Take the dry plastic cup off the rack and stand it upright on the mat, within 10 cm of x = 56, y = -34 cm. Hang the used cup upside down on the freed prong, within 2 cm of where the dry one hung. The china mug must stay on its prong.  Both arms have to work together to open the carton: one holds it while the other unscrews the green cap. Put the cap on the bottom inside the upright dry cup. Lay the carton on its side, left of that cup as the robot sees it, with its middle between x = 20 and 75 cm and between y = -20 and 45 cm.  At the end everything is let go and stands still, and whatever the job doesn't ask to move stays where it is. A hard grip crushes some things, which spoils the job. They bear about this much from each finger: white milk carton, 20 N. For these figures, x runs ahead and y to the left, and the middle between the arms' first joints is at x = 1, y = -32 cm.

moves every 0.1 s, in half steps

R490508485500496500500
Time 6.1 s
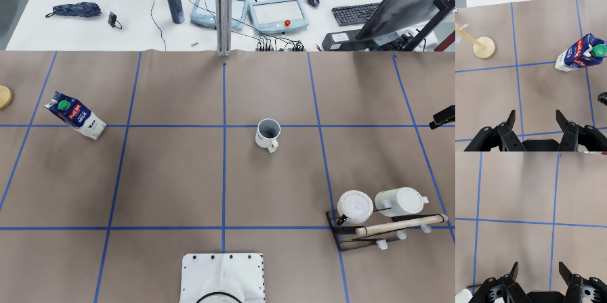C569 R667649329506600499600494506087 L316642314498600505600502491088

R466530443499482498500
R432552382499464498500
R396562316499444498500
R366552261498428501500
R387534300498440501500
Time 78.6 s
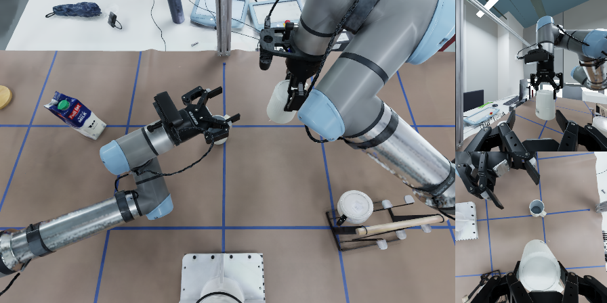C569 R542623335500600500511500599078 L503617330587500550550499413088

R687596460500534500490
R702590443500536500490
R726590423500542500490
R683568433500534500490
R692558415500536500490
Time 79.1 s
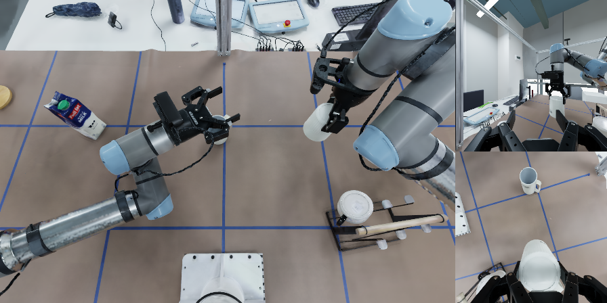C569 R572636327500600500529500596078 L503617330587500550550499413088

R695548400500538500490
R708538378500542500490
R714524360500546500490
R707508348500548500490
R692492343500548500490
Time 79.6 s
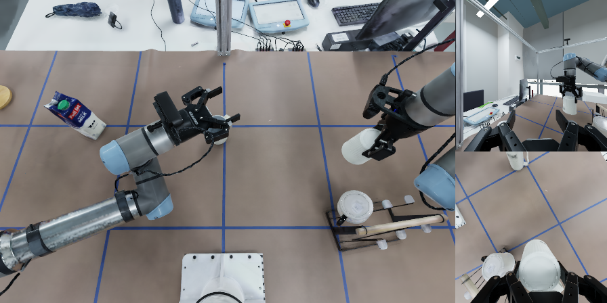C569 R603642309500600500550500587078 L503617330587500550550499413088

R669478343500546500490
R645468349500542500490
R622460358500538500490
R599458375500534500490
R577458392500528500490
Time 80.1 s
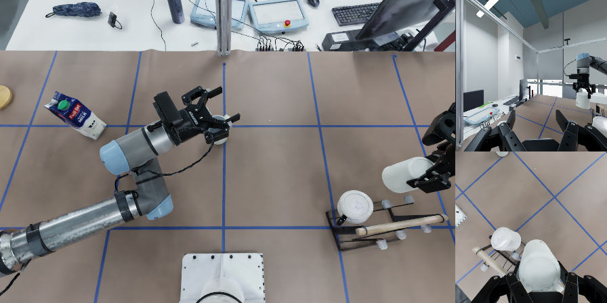C569 R625638287500600499567500574078 L503617330587500550550499413088

R557464415500522500490
R537472438500516500490
R522482461500510500490
R511490478500506500490
R505494491
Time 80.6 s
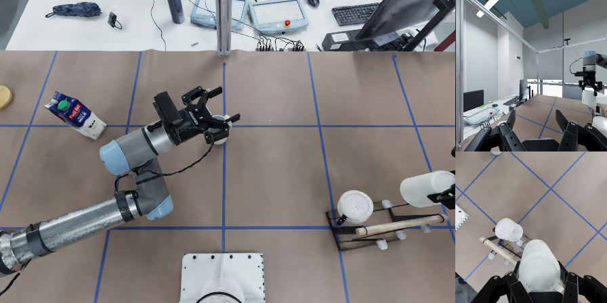C569 R631634278500600499573500568078 L503617330587500550550499413088

R502498496
hold
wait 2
R500508497 L489498499495490504500
R501518494 L477494498488480507500
R502520493 L475496498488480507500
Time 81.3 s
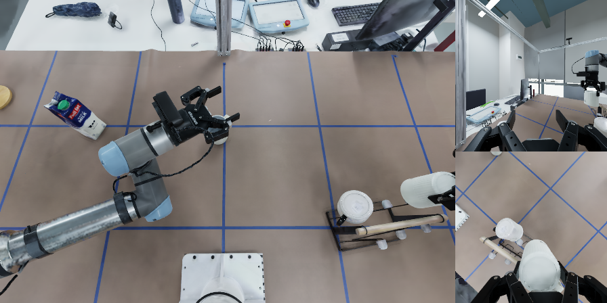C569 R631634277500600500573500568078 L503616331585502552552498415088

R504528492 L465496495484474508500
R504532492 L462496495480470511500
R505528493 L465496495484474508500
R505530493 L462496495482472510500
R505532493 L459496495480470511500
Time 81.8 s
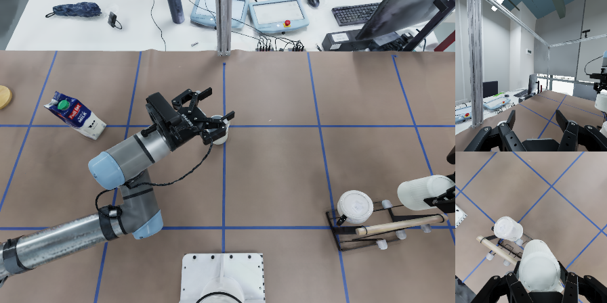C569 R632638276500600500573500568078 L497615330577511563564494423088

R503528495 L465496495482474510500
R503532495 L462496495480472511500
R502534496 L458494493480470511500
R503530497 L465496495484474508500
R503532497 L461496493482470510500
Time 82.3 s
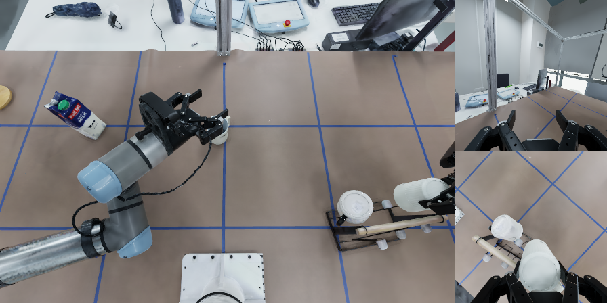C569 R632642276500600500573500568078 L492614329566521572575491434088

R503534497 L458496493480468511500
R503530497 L464496494484474508500
R502532496 L461496493482472510500
R502534496 L458494493480470511500
R502530496 L465496495483474511500
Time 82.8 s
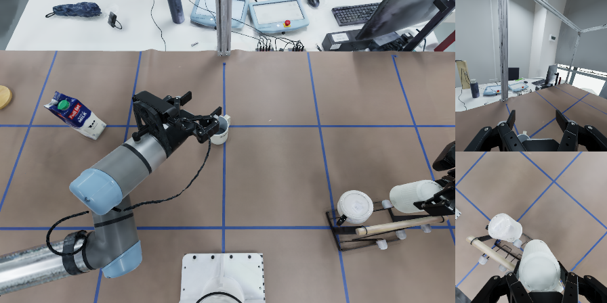C569 R632646275500600500573500568078 L487613329555530578583489446088

R502532496 L461494493482470510500
R503534497 L458494493480468511500
R503530497 L464496494484474508500
R503532497 L461494493482472510500
R503534497 L460492492480470511500
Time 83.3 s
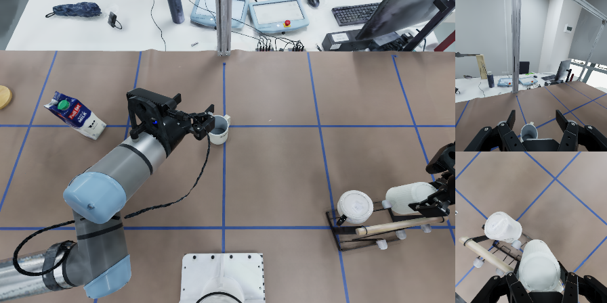C569 R632651275500600500573500568078 L481613328541540582591489460088

R503530497 L466494494484474508500
R502532496 L462492492482472510500
R502534496 L460492492480468511500
R502530496 L466494494484474508500
R503532497 L461492493482470510500
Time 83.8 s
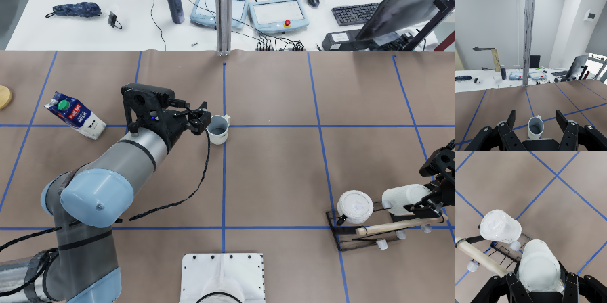C569 R632656274500600500573500568078 L475611327524551583597491477088

R503534497 L458492493480470511500
R502530499 L464492494485474510500
R502532499 L461490493482472510500
R500534497 L458490493480468511500
R499530498 L465492495484474508500
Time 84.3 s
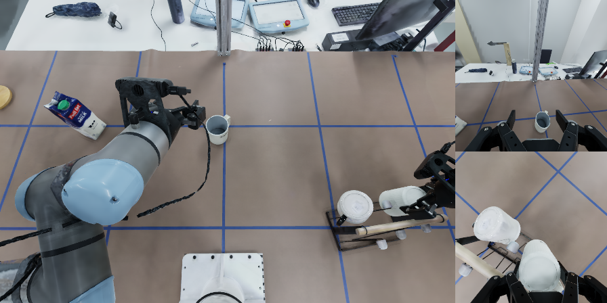C569 R633660274500600499573500568078 L469611326509559580600495492088

R499532498 L461492493482470510500
R499534498 L458490493480468511500
R499530498 L464492494484474508500
R500522500 L473492496488480507500
R500514500 L482494497493488504500
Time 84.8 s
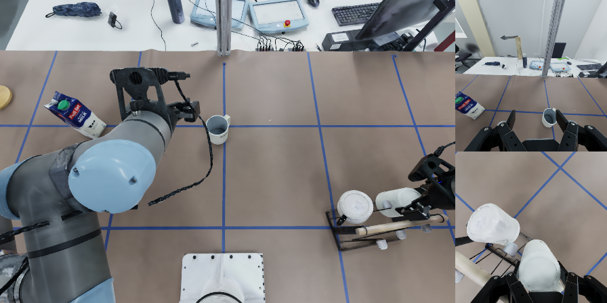C569 R632664273500600499573500568078 L464610325496566575600500506088

R500508500500500500514 L492496499497494503500
R500506500500500500509 L494498499
R498504501500500500509
R498502501502500499509
R498502501502500499509
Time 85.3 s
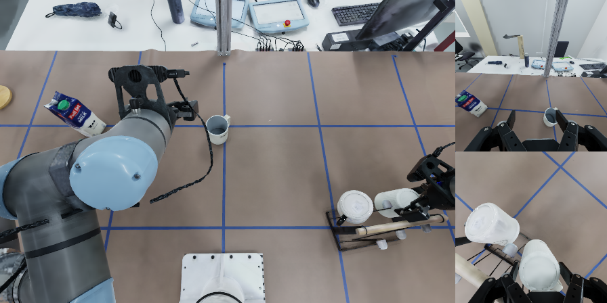C569 R632665273500600500573500568087 L463609325494567574600501508088

hold
hold
hold
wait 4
R502488499
R502478499
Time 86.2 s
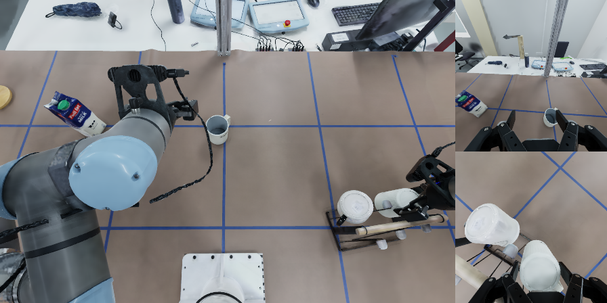C569 R632665274500600500573500568087 L463609325494567574600500508088

R503466500
R503460500
R503458500
R503460500
R503464500
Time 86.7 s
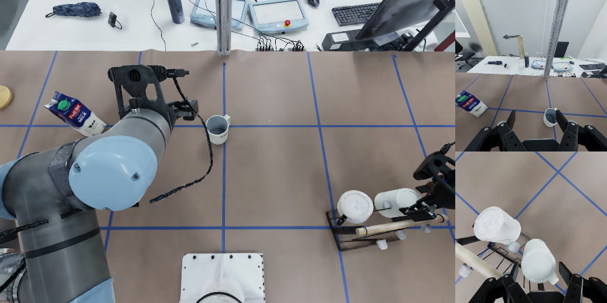C569 R632659274500600500573500568087 L463609325494567574600500508088

R502466499
R502470499
R502472499
R503474500
R503476500
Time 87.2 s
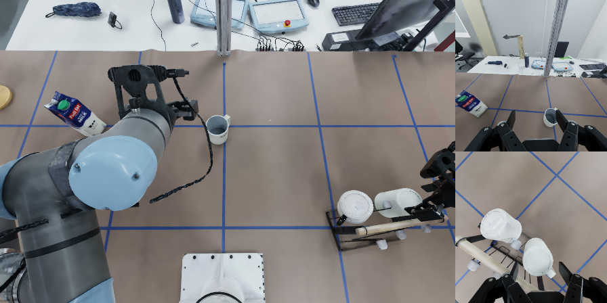C569 R632655274500600500573500568087 L463609325494567574600500508088

R503480500
R503482500
R502484499
R502486499
R502486499
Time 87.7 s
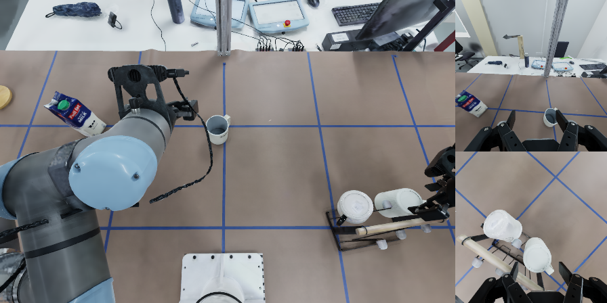C569 R632652274500600500573500568087 L463609325494567574600500508088

R502488499
R503488500
R503490500
R501490502
R501492502
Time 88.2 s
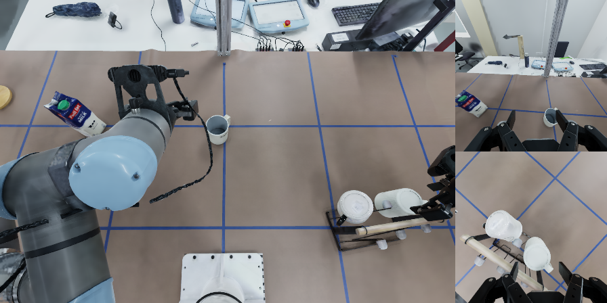C569 R632650273500600500573500568087 L463609325494567574600500508088

R500492500
R500492500
R500492500
R500492500
R503492500
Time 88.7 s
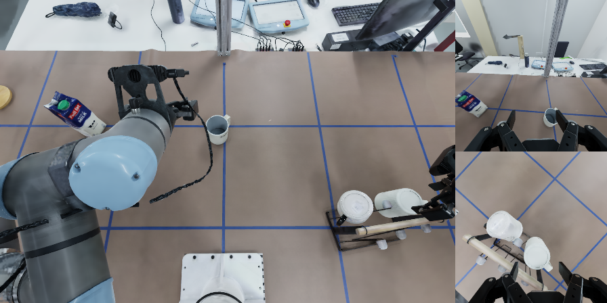C569 R632649274500600500573500568087 L463609325494567574600500508088

R503492500
R503492500
R502494499
R502496499
hold
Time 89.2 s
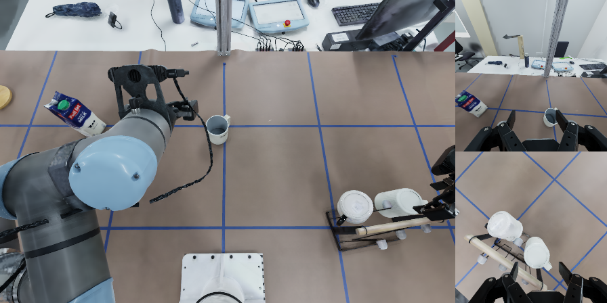C569 R632648274500600500573500568087 L463609325494567574600500508088

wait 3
L495506504500496500500
L480526514500488503500
L456554528499474506500
L423586545500458510500
L387616561503442513500
L351638571506428516500
